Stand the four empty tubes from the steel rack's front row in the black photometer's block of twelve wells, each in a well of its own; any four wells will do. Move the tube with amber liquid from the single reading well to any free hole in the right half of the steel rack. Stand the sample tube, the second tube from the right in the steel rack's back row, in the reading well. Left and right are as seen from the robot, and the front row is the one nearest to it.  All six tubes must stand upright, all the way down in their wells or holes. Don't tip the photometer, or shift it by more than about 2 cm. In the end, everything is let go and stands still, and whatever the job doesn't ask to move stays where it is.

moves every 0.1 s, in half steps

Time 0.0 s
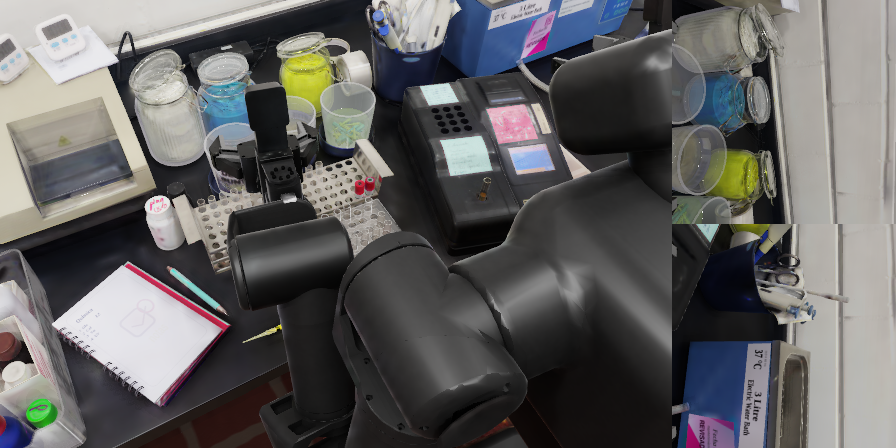C550 R597634458442528576580501561107e635661349 L469632405475525594597500526107e501664295

L497508489498508501460
L497514476494516500460
L486526456484530504460
L485532444480544504460e396458413
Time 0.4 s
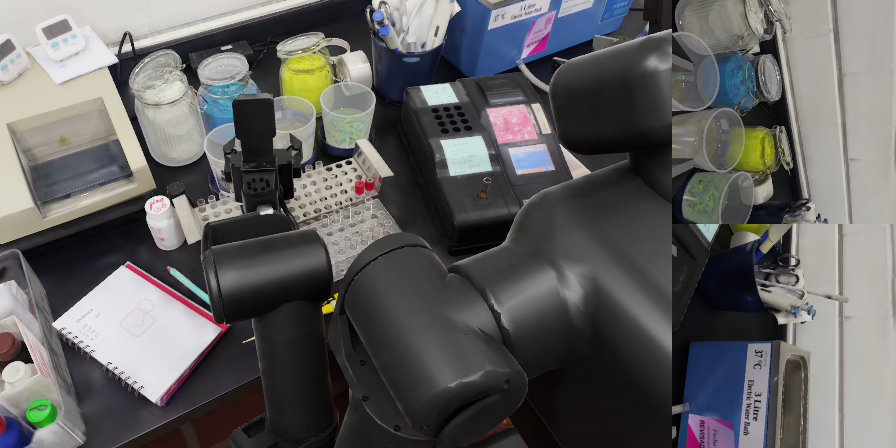C550 R597634458442528576580501561107e635661349 L471635399495531595600502505059e493661288

L471536442477546506460e384440405
L472534446477548508469
L478534448475548507484
L480536446476550505494
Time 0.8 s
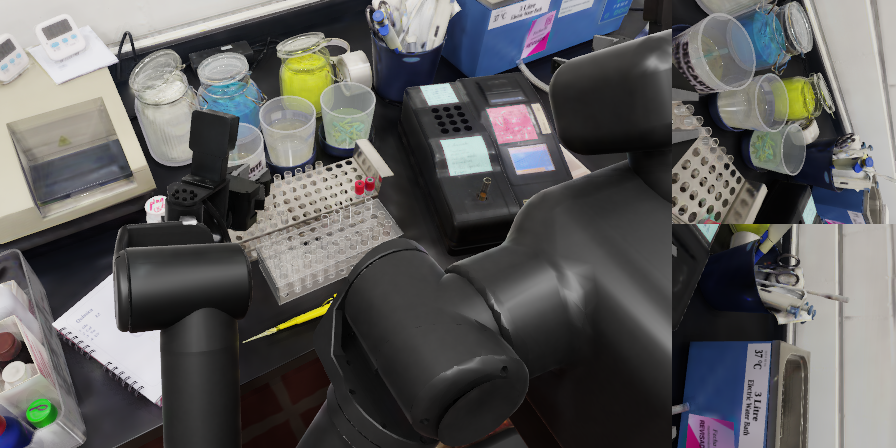C550 R597634458442528576580501561107e635661349 L469641390524544586596504471023e473648272

L480536446478546504500
L478538446478542504500
L483530459484528504500
L485522475493512504500
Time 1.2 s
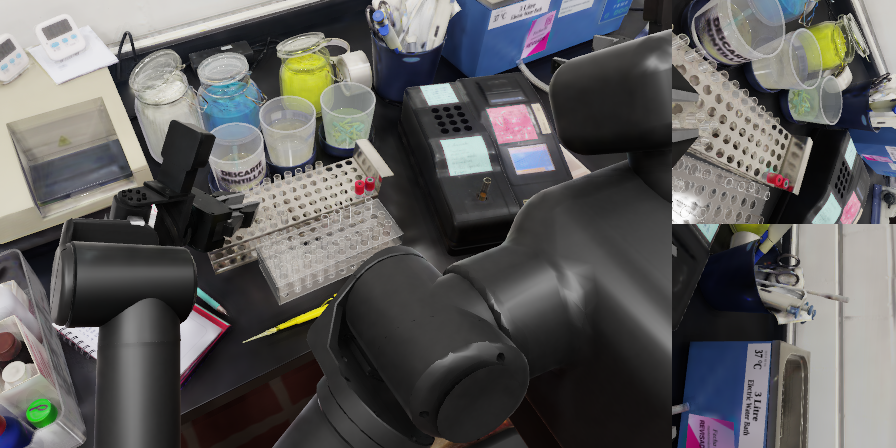C550 R597634458442528576580501561107e635661349 L466647380547555569582500443022e462635265

L496512486498506501500
L497504495
hold
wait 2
L499514504
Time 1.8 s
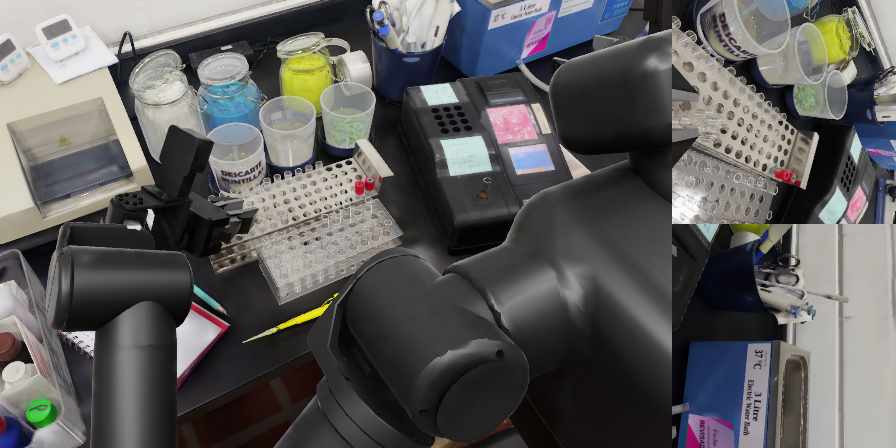C550 R597634458442528576580501561107e635661349 L465648378548556567581500441022e462634264

L500526506
L505534506
L505534506
L505530506
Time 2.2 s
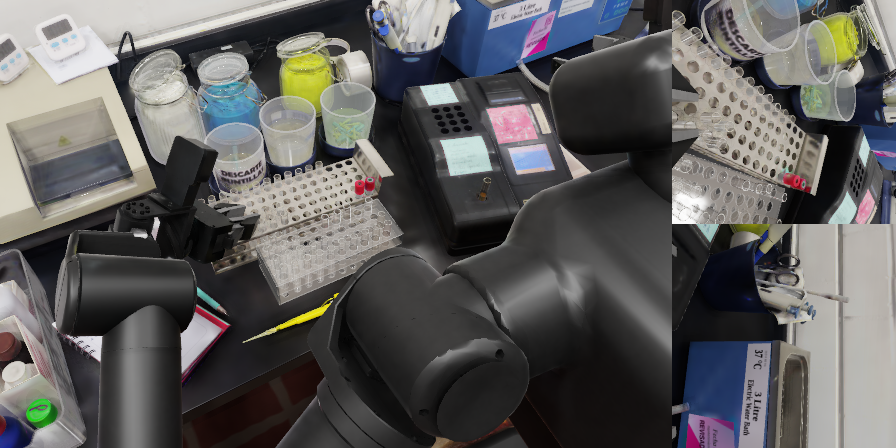C550 R597634458442528576580501561107e635661349 L465653379548557567581501441022e463635264

L505524504
L504516501
L504512501
L502508501498500499478
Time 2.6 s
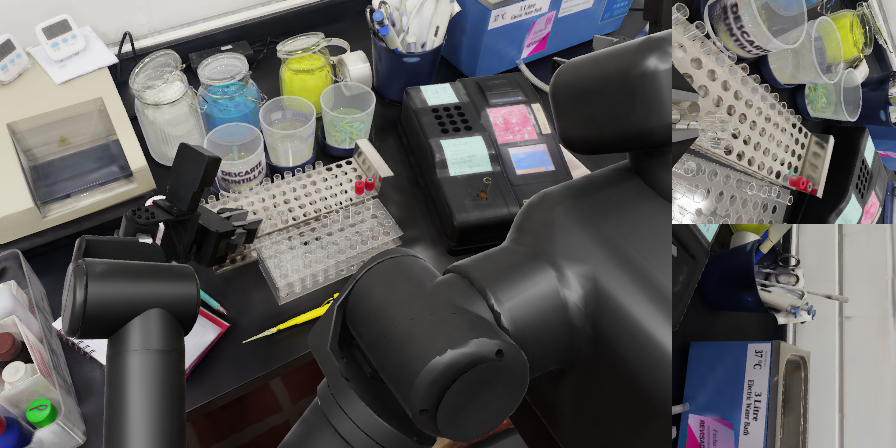C550 R597634458442528576580501561107e635661349 L466656380548557567581500441022e463635264

L502506501498500499478
L500502500500500500489
L500502500500500500490
L500502500500500500490
hold
L500484500
L500466500
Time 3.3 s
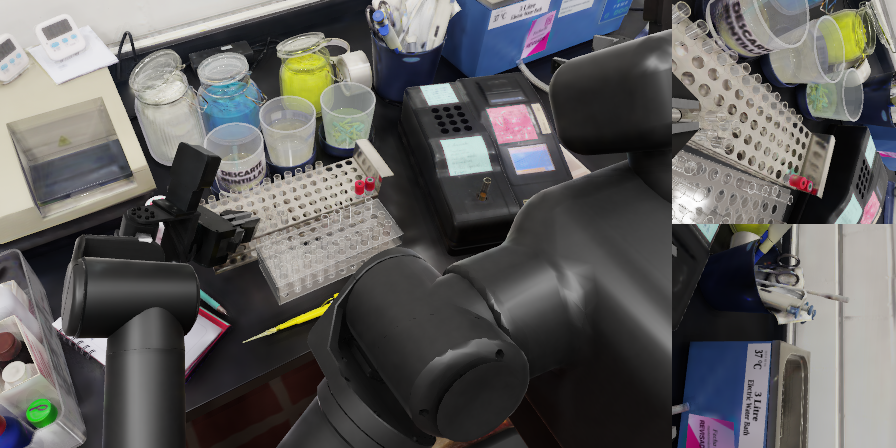C550 R597634458442528576580501561107e635661349 L466657380549557566581499441011e463635264

L499436502
L499418502
L501410502
L503408505
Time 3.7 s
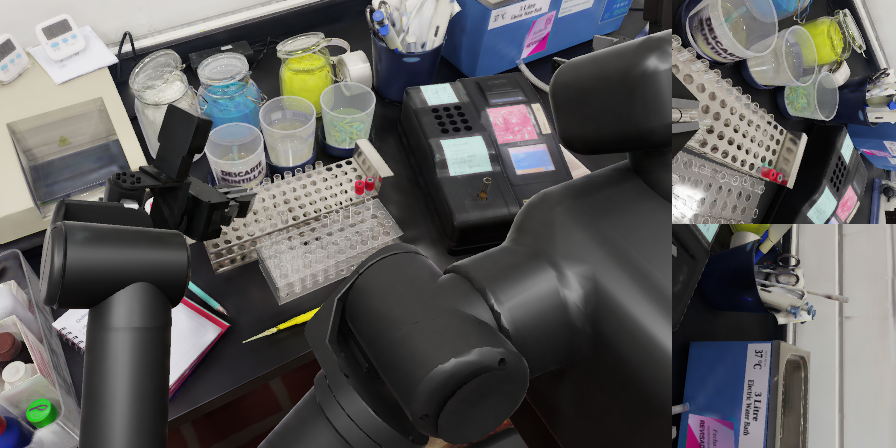C550 R597634458442528576580501561107e635661349 L466643380549557566581498441011e459632267

L529418521
L553426539
L586454557502502501490
L604474570503500503490
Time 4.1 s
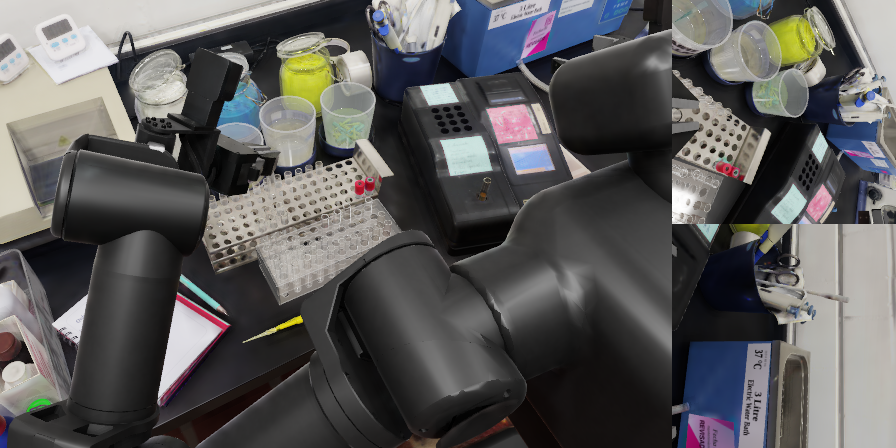C550 R597634458442528576580501561107e635661349 L478630389547557567583499444011e453630283

L622488574
L627490577504502501490
L629492578
L632490576502502499490e518486622
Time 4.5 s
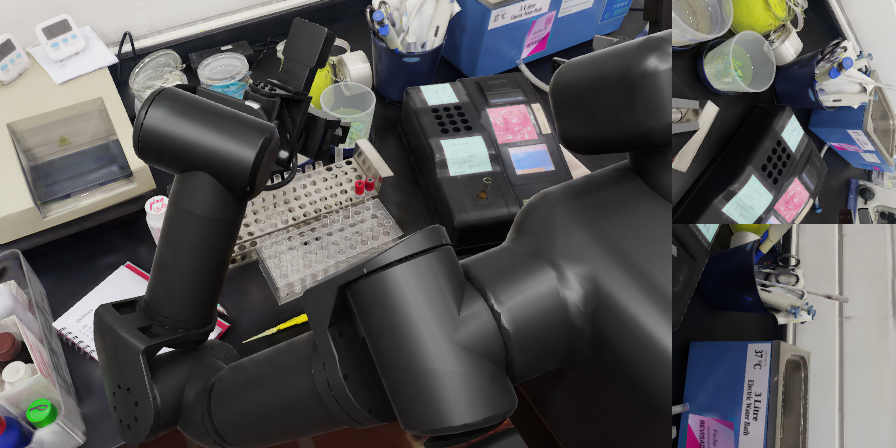C550 R597634458442528576580501561107e635661349 L502630404546557568583500444011e459637312

L620496579e526480616
L631496585e552490626
L636498582500502500490e570496623
L630500576500500500490
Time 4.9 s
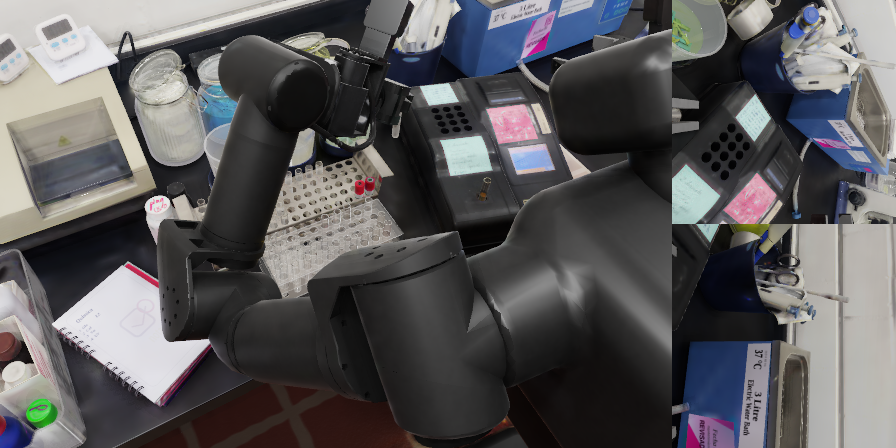C550 R597634458442528576580501561107e635661349 L523630419544557570584500446011e467635332

L624500574
L623500572e561474576
L601500561e537466557
L581504549
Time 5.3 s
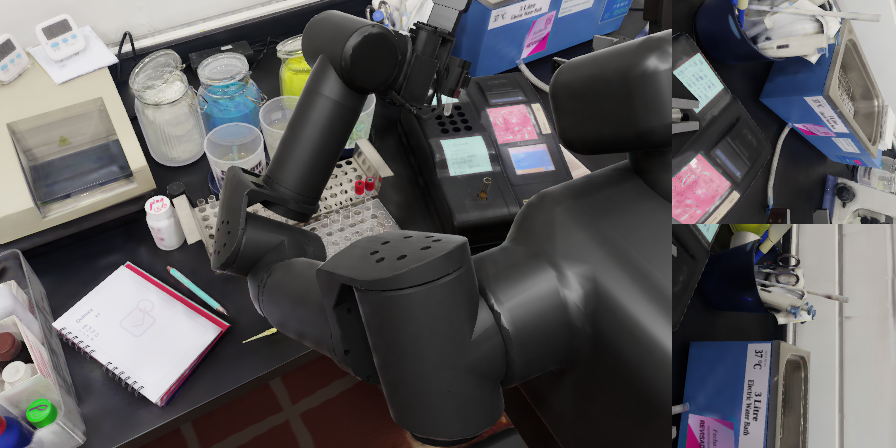C550 R597634458442528576580501561107e635661349 L548630435544557570585500447011e480631348

L555500533
L536498519
L514498510e487478509
L508498502e482482503
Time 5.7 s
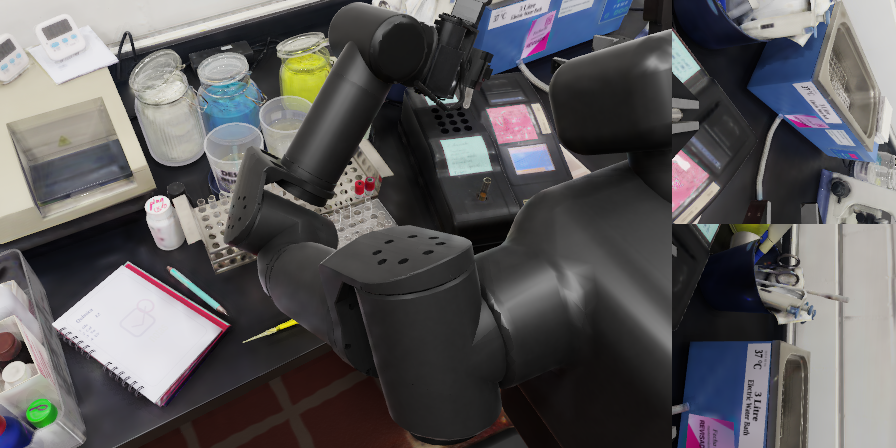C550 R597634458442528576580501561107e635661349 L555630439545556569584499446011e483629353

L495500503
hold
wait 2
L498506499
L496514499
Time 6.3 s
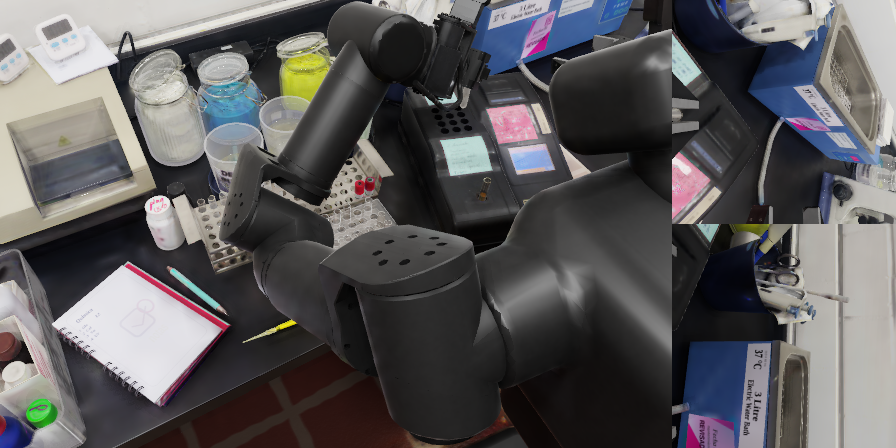C550 R597634458442528576580501561107e635661349 L554630439544557569584500446011e482628353

L497520497
L501524496e470488489
L501526496e468486488
L496526499
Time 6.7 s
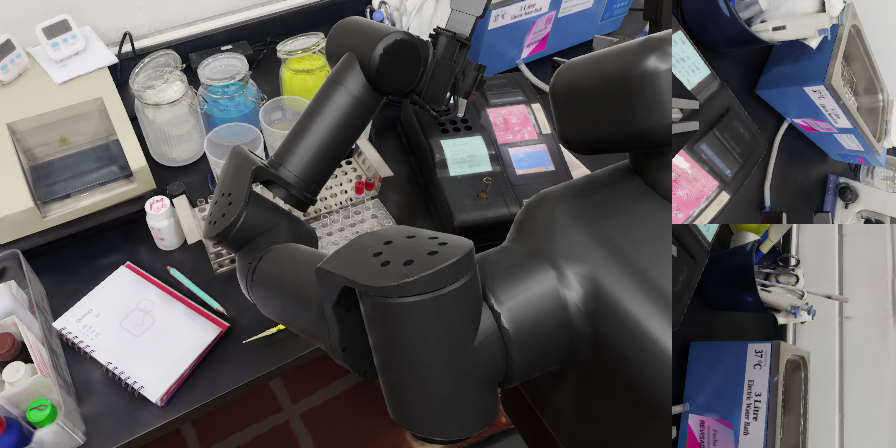C550 R597634458442528576580501561107e635661349 L554636439544557569584500446011e478627350

L502528499
L501534498
L499536498
L501532498
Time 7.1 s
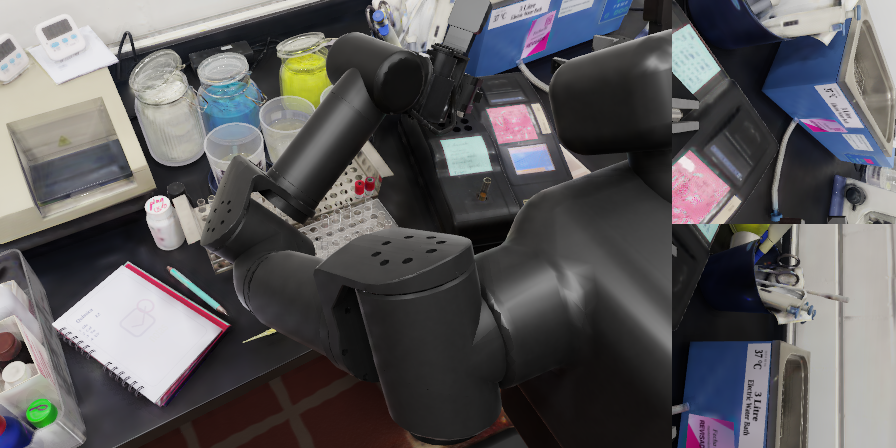C550 R597634458442528576580501561107e635661349 L554642439544557570584500446011e477629348

L501524498
L501516498e489496495
L501506498e490494497
hold
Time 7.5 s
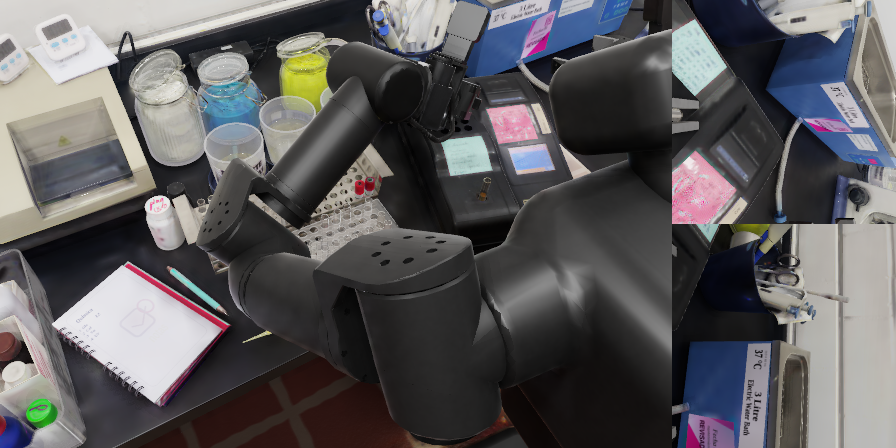C550 R597634458442528576580501561107e635661349 L554644439544556570584500446011e476629347

hold
hold
L501502498500500500514
L501504498500500500511
L497486495500500500508
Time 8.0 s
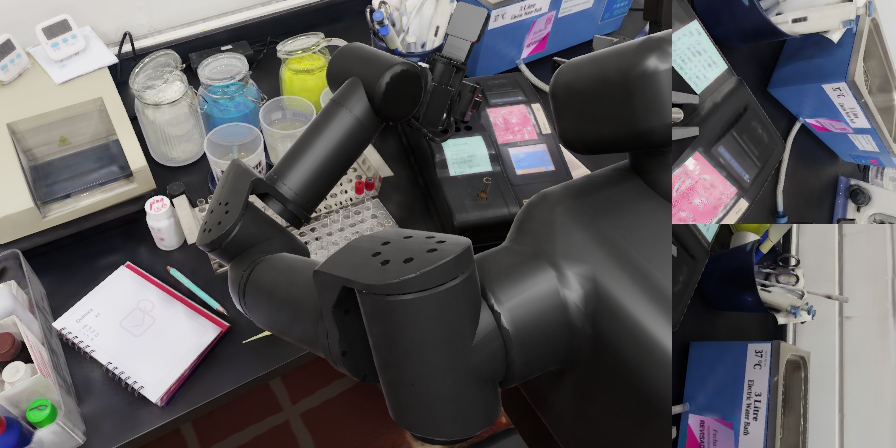C550 R597634458442528576580501561107e635661349 L554644439544557570584500446019e476629347

L496468493
L473456479
L452458465
L415480448
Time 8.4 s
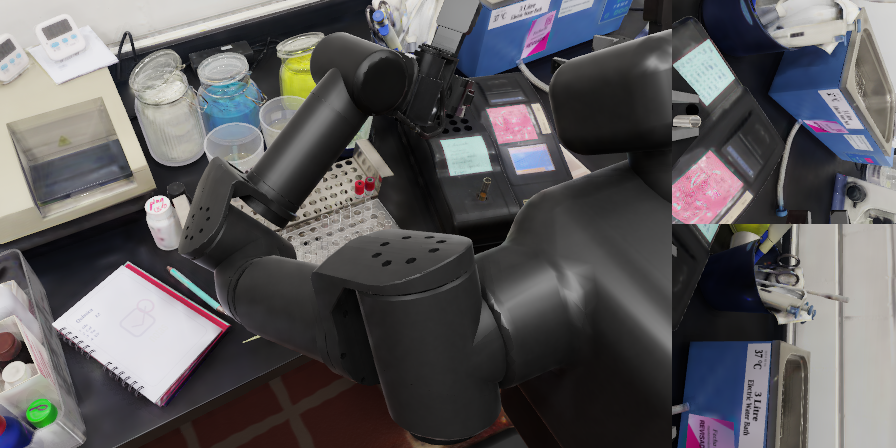C550 R597634458442528576580501561107e635661349 L547638432545557569584500446020e469627342

L396500434
L384514426500502500500
L389514425
L384514426
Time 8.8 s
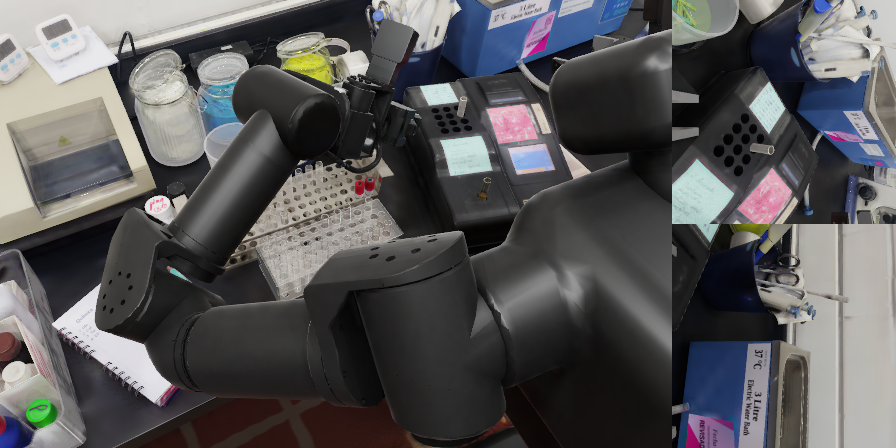C550 R597634458442528576580501561107e635661349 L524640417546557568583499444020e453624319

L387516425500502500500
L387516425e455454355
L385518424e466434352
L387520423500502500500
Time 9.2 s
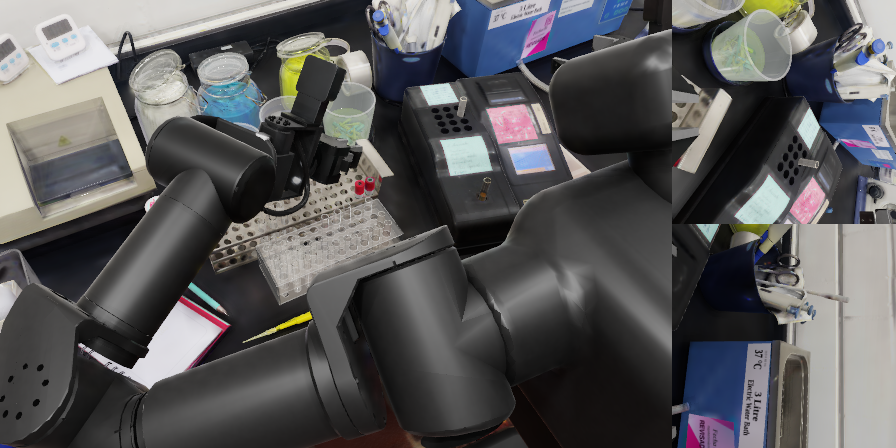C550 R597634458442528576580501561107e635661349 L501642402548555568582499442020e443611291

L385524422
L387532423
L387540423494500505500
L406542431493500502500
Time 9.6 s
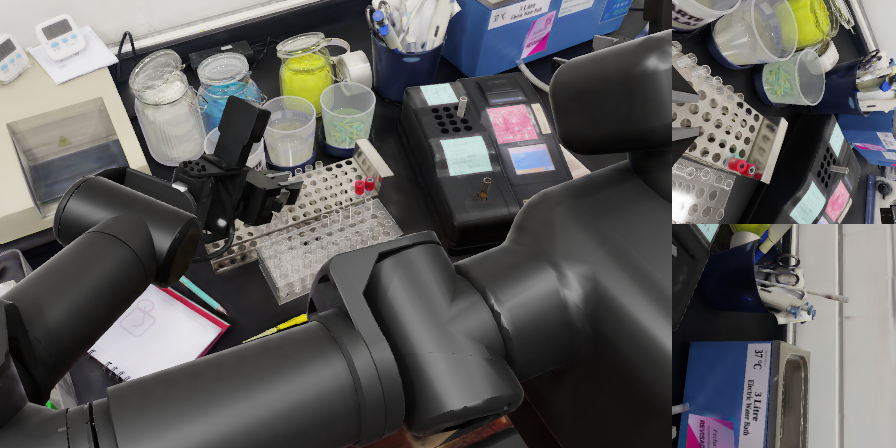C550 R597634458442528576580501561107e635661349 L479646387549555567581500441020e443580273

L421536443
L448522464
L464512479
L486504492
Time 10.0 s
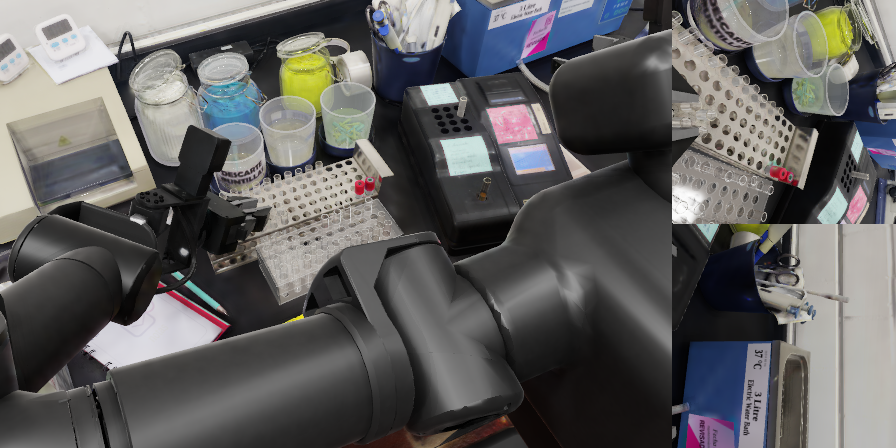C550 R597634458442528576580501561107e635661349 L470651380549557567581499442020e445573271

L494502498
hold
hold
L501506504
L504514507
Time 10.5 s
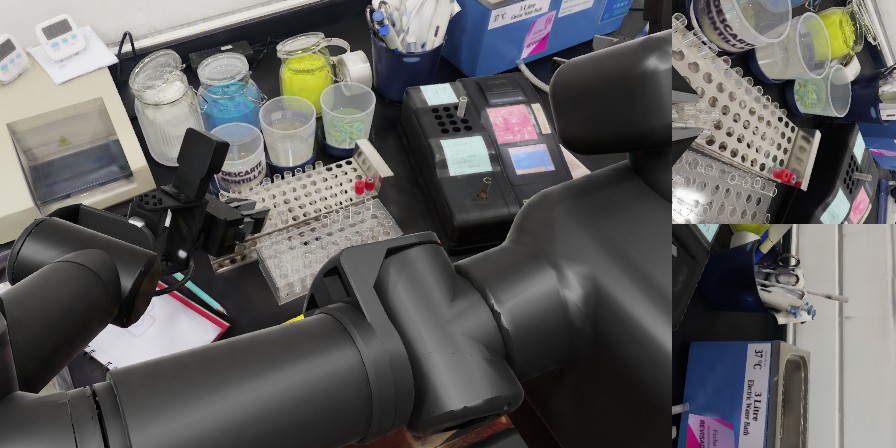C550 R597634458442528576580501561107e635661349 L469652381548557567581499442020e445574272

L506522508
L505522506
L503518503
L501514504
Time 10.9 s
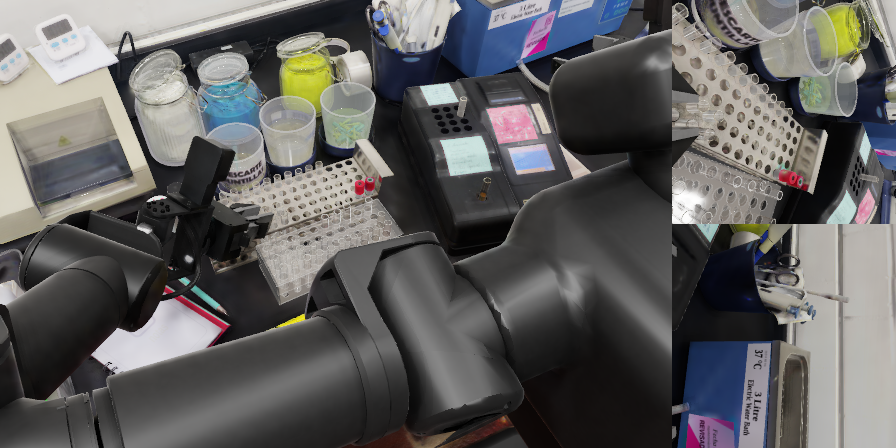C550 R597634458442528576580501561107e635661349 L470655381549557567581499442020e444578272

L501510502
L501508502
L501504502500502500480
L500502500500500500480
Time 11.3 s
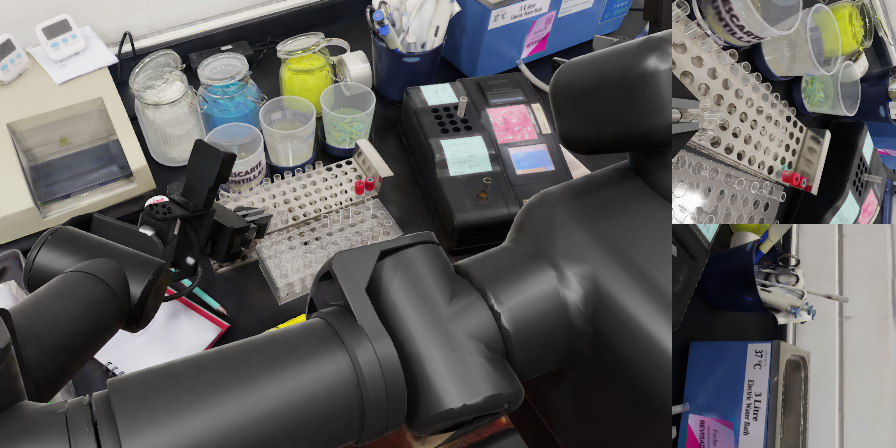C550 R597634458442528576580501561107e635661349 L470657382549557566581499441011e443580273

L500500500500500500490
L500502500500500500490
L502500501500500500490
hold
L500484500
L500468500
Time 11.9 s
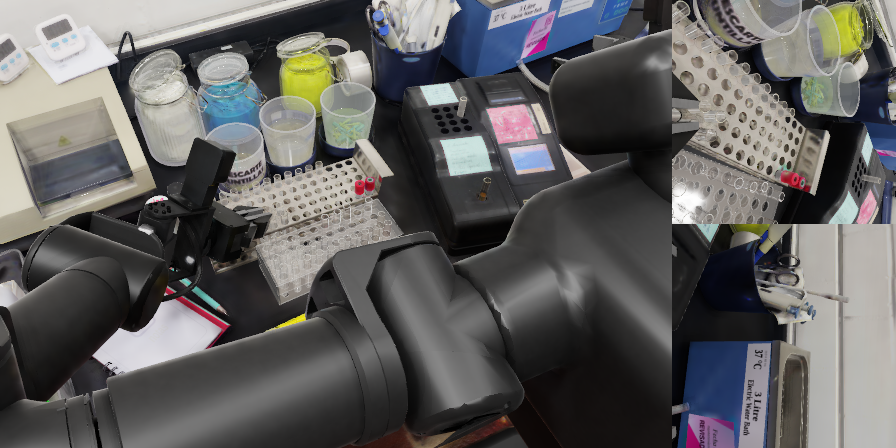C550 R597634458442528576580501561107e635661349 L470655382549557566581499442011e444578272

L499442502
L499424502
L501416502
L501418502
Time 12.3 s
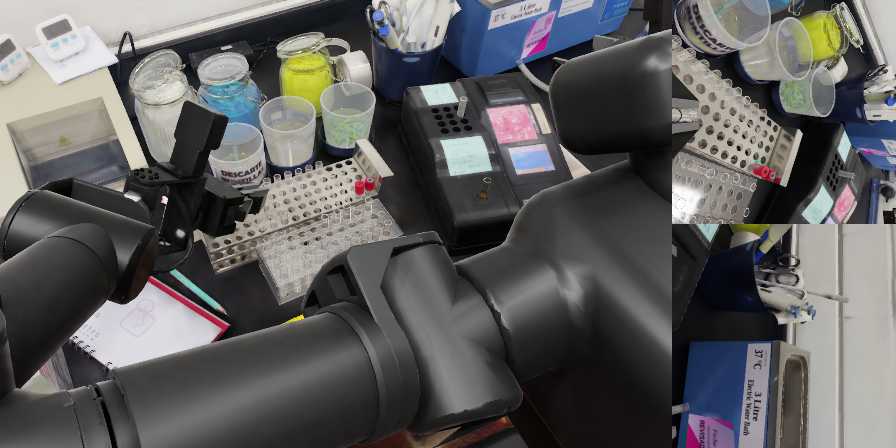C550 R597634458442528576580501561107e635661349 L470641382549557566581498442011e447569271

L523422513
L543428525
L577450544
L600472557
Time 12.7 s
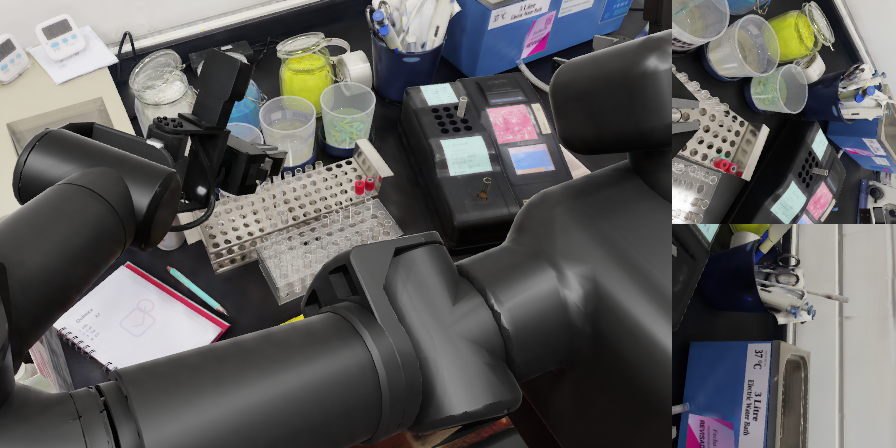C550 R597634458442528576580501561107e635661349 L480630389547558567582500443011e447566272

L608490553
L575492537502502499490
L583498543501498498490
L608504557
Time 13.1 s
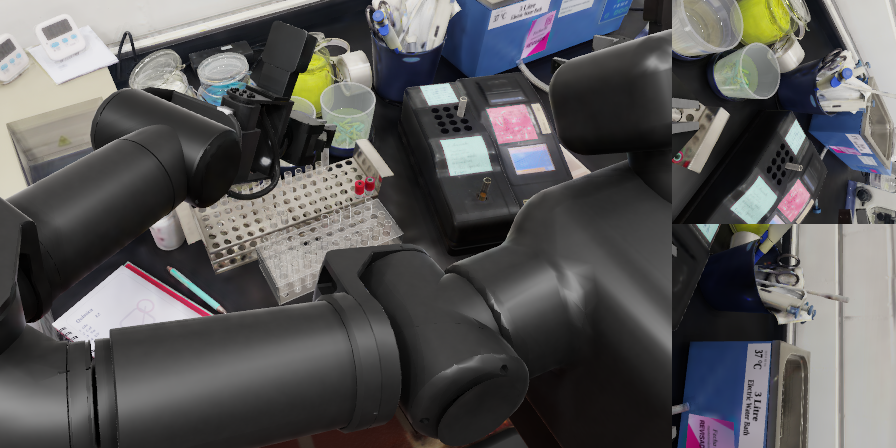C550 R597634458442528576580501561107e635661349 L495627398546556569584500445011e443570283

L629514557498502501490
L627516556
L627512556498502499490
L622508561
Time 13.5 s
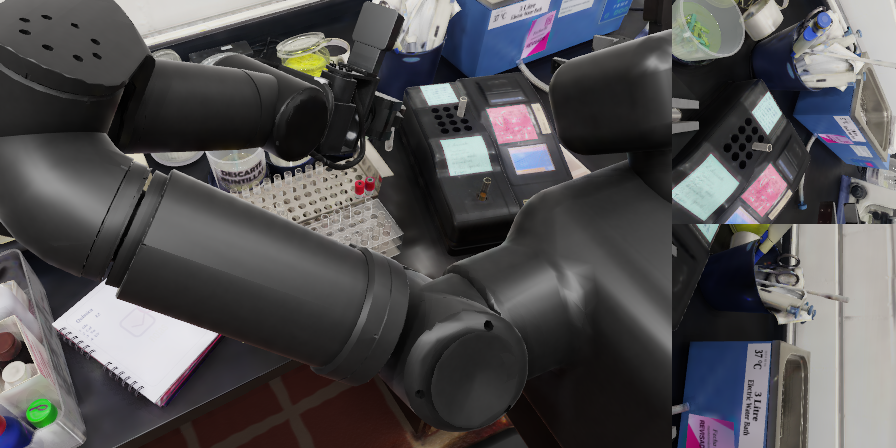C550 R597634458442528576580501561107e635661349 L520629411545556569584500446011e450555313

L621506563500500500490
L619504562e565502619
L618504560e568512608
L599502552
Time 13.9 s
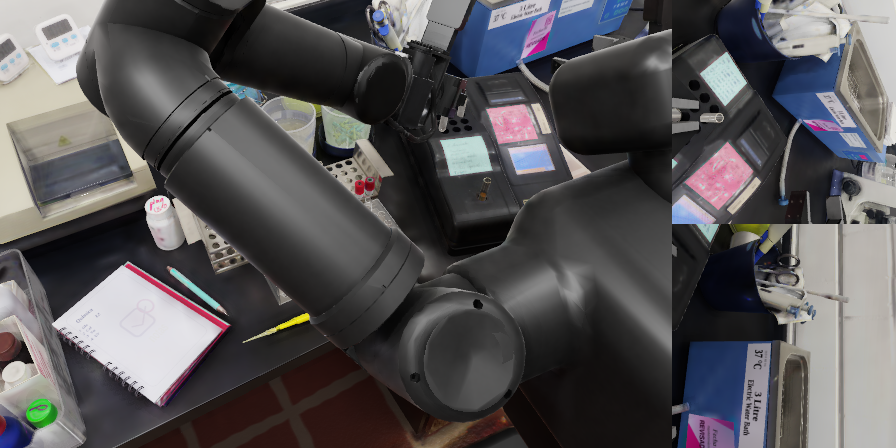C550 R597634458442528576580501561107e635661349 L546630425544557569584500446011e464554339

L583500543
L552498530
L534498518
L514498510
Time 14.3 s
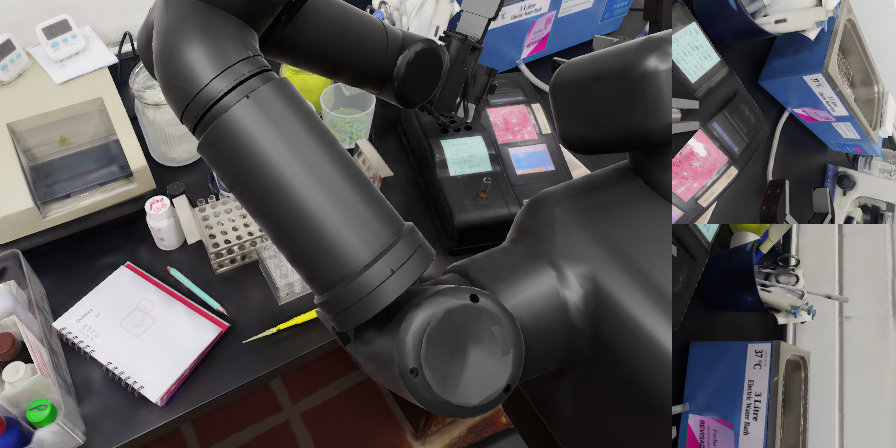C550 R597634458442528576580501561107e635661349 L556630430545557569584500446011e472555347

L505498504
Le496508501
hold
hold
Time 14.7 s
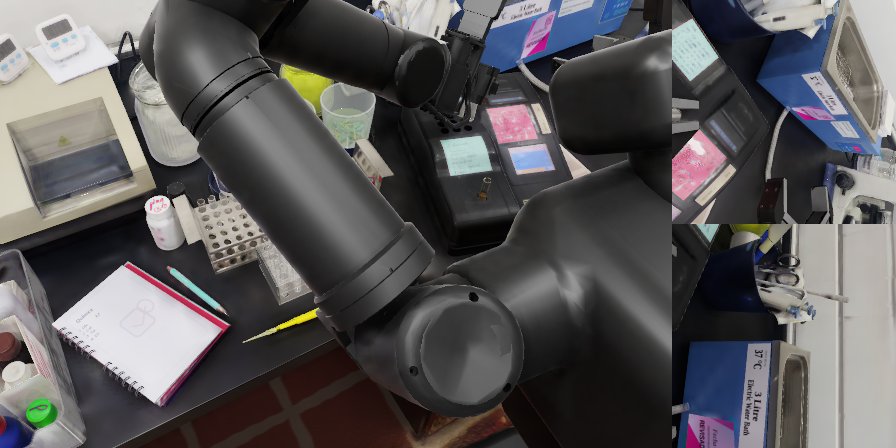C550 R597634458442528576580501561107e635661349 L556630430545556569584500446011e472555348

hold
hold
L501508498
L499514496
L499520496
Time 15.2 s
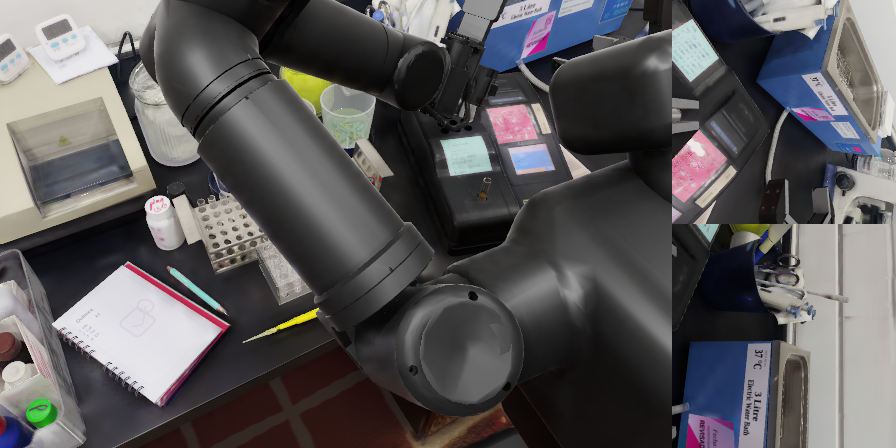C550 R597634458442528576580501561107e635661349 L556631431545556570584500446011e472556348

L499526496
L501528496
L501530496
L501534498e492534512
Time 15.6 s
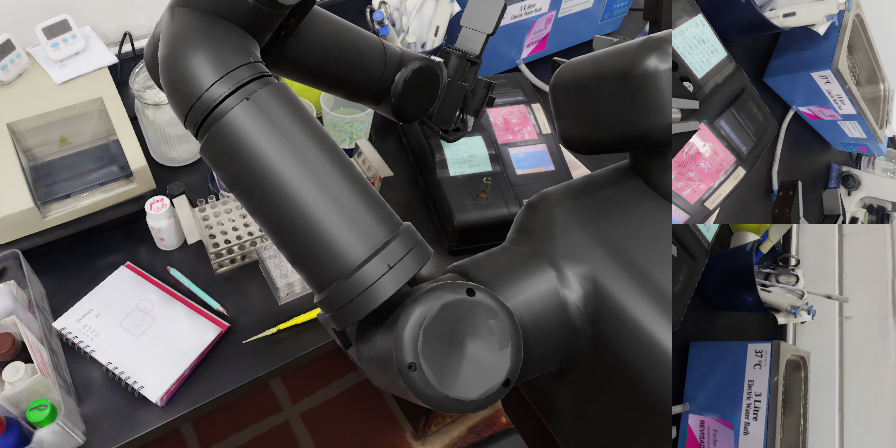C550 R597634458442528576580501561107e635661349 L556637430545556570584500446011e472559350

L498538499e492538512
L501536498
L501532498
L501526498
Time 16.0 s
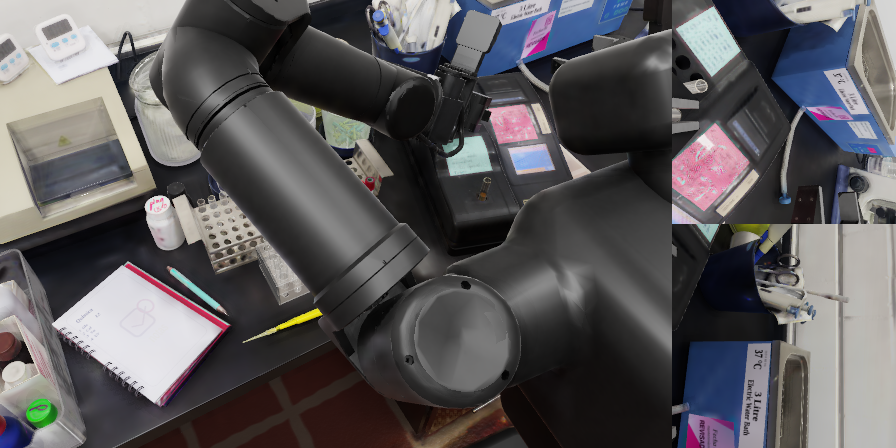C550 R597634458442528576580501561107e635661349 L556643430545556570584500446011e471565352

L500518500
L500508500
L500504500e494512500
Le494512500
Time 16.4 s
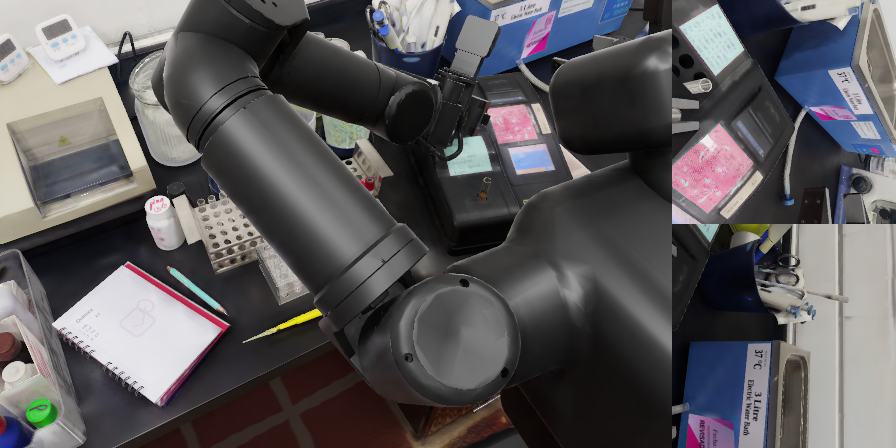C550 R597634458442528576580501561107e635661349 L556644430545556570584500446011e471566353

hold
hold
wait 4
L501502498498498499514
L501504498498498499511
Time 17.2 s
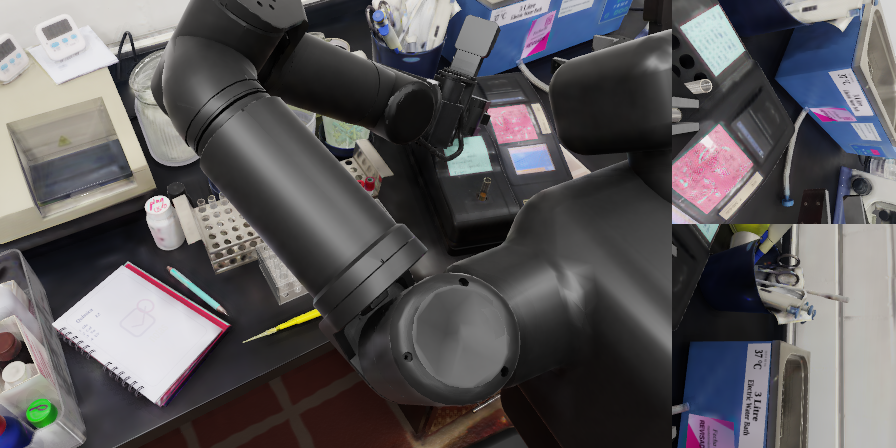C550 R597634458442528576580501561107e635661349 L556644430544556570584500446012e470567353

L499486496500500500508
L497468495
L478458483
L458458471
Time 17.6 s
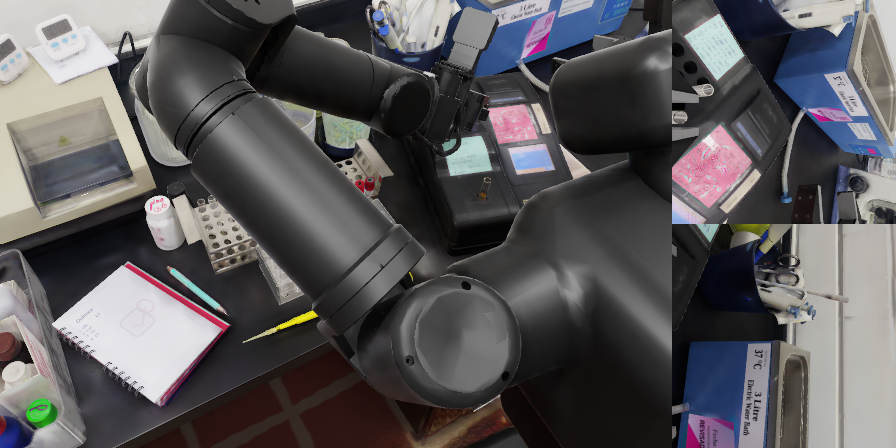C550 R597634458442528576580501561107e635661349 L554640428545557569584500446020e468564350

L424480455500496500500
L400500443500494500500
L390514436498492499500e417522398
L390514436500490500500e423530388
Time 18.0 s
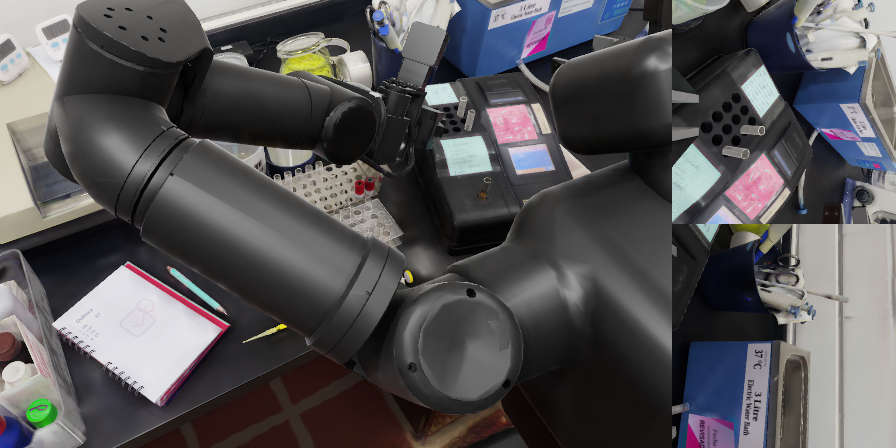C550 R597634458442528576580501561107e635661349 L532640416541557571586500450020e452565329

L390514434500490500500
L390514434498490499500
L389512438499488498500
L389512438501488498500
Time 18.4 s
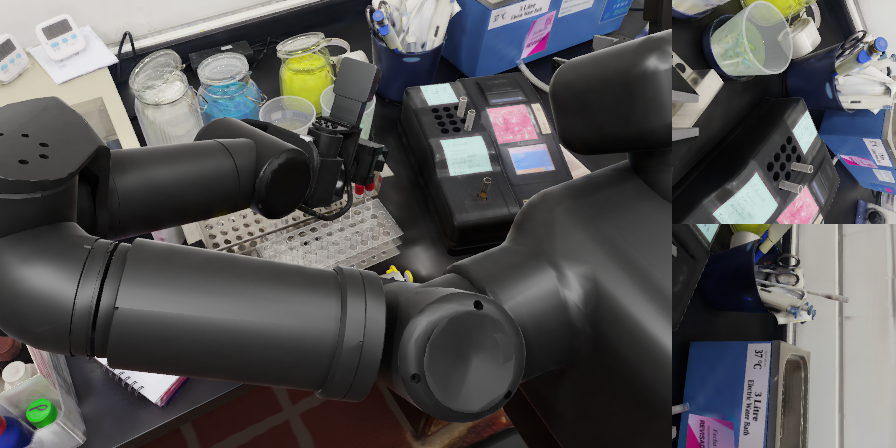C550 R597634458442528576580501561107e635661349 L509643402537557573589500455020e442575302

L389514438501490498500
L391514439501490498500
L394512444502490499500
L400508450505490497500
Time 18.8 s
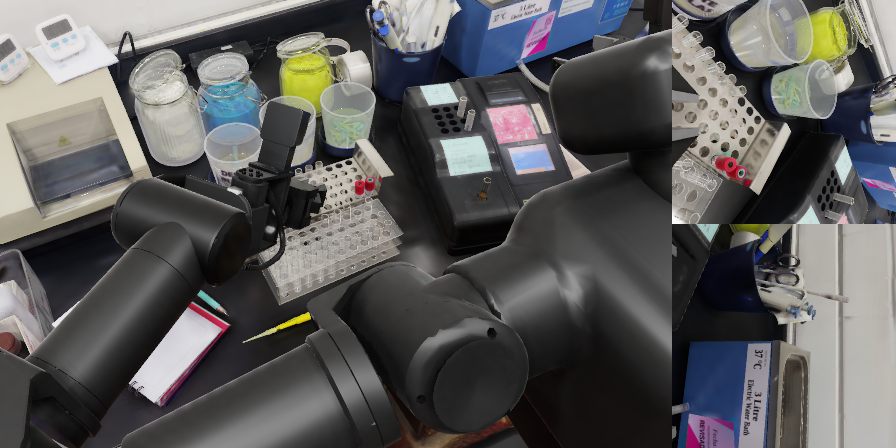C550 R597634458442528576580501561107e635661349 L487649389533559574591500459020e445602270

L417504463506492495500
L431508465503494497500
L451508475
L469506485
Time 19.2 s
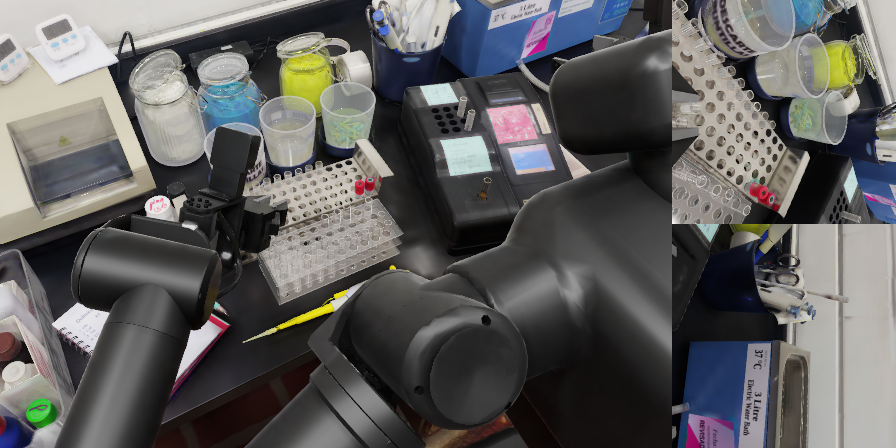C550 R597634458442528576580501561107e635661349 L475651382532557576592499462020e454615258

L485500494
L494498500
L499496502
L499496502
L499496502
L499496502
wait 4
L501508504
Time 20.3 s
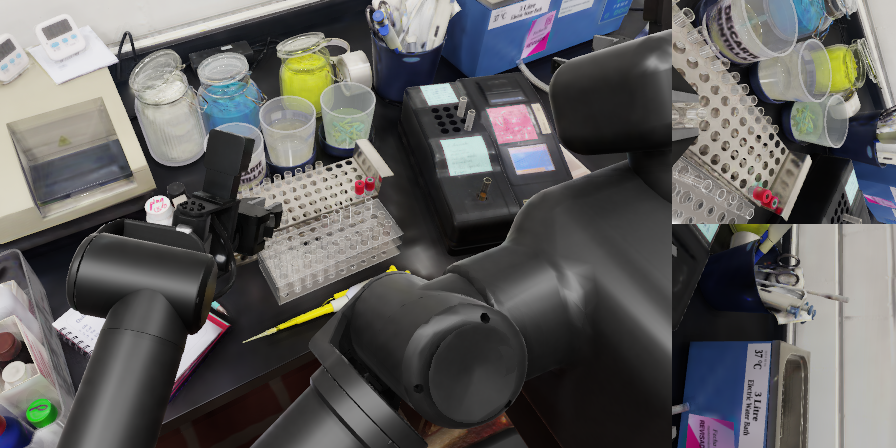C550 R597634458442528576580501561107e635661349 L473651382531557576593499462020e455615257

L504518507
L505526506
L503524505
L501520502
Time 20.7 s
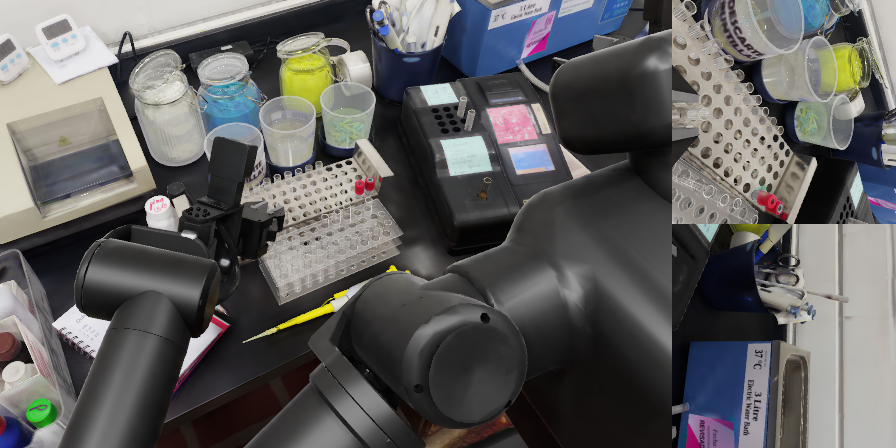C550 R597634458442528576580501561107e635661349 L474655383531556576593499463020e454615258

L501518502
L501512502
L502508501
L501504502499500502480
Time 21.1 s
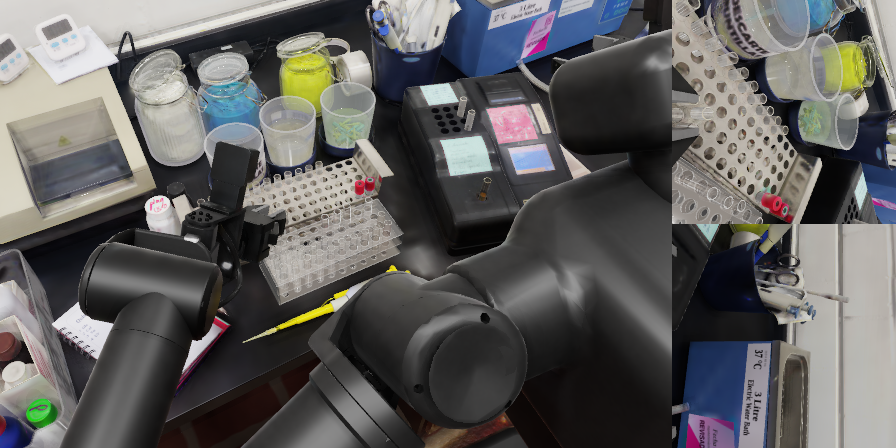C550 R597634458442528576580501561107e635661349 L474657383531557576593499463015e454615258

L499504502499500502480
L500502500500500500490
L500502500500500500490
L500500500500500500490
hold
L500484500
L500466500
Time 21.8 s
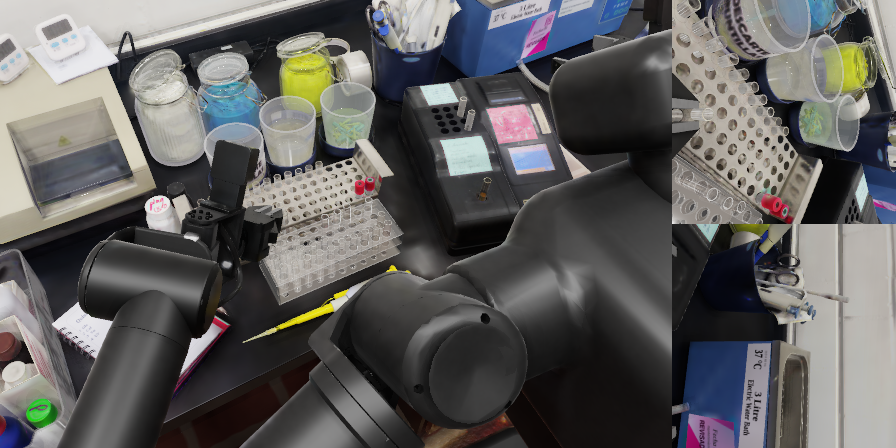C550 R597634458442528576580501561107e635661349 L474657383531557576593499463010e454615259

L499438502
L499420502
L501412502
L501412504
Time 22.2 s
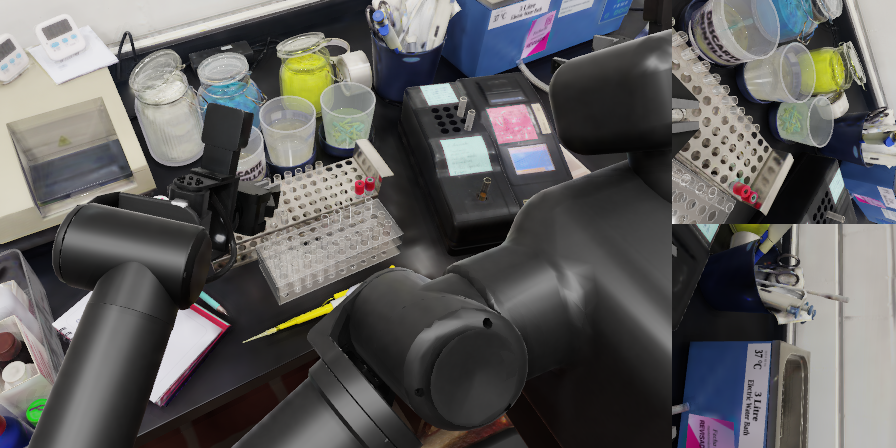C550 R597634458442528576580501561107e635661349 L474641383531557576593498463005e451611261

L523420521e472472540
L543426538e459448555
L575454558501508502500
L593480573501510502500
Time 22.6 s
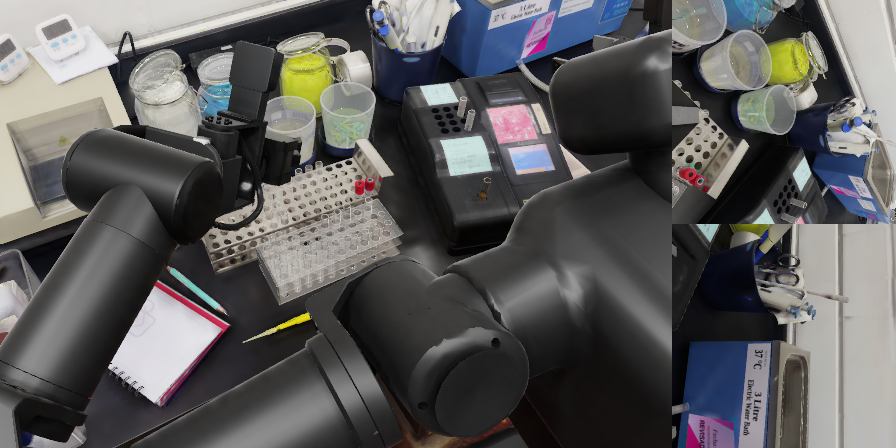C550 R597634458442528576580501561107e635661349 L483628391532555577592500462000e444600271

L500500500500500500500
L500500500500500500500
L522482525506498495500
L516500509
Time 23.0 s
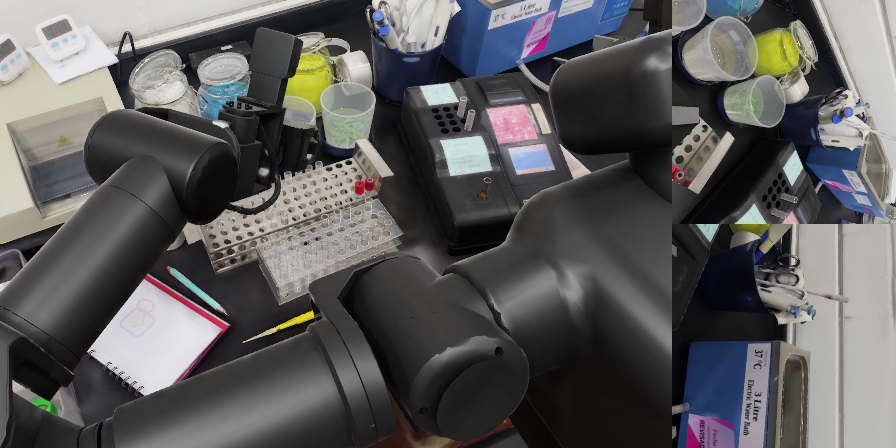C550 R597634458442528576580501561107e635661349 L489627396533555577592500460000e442591276

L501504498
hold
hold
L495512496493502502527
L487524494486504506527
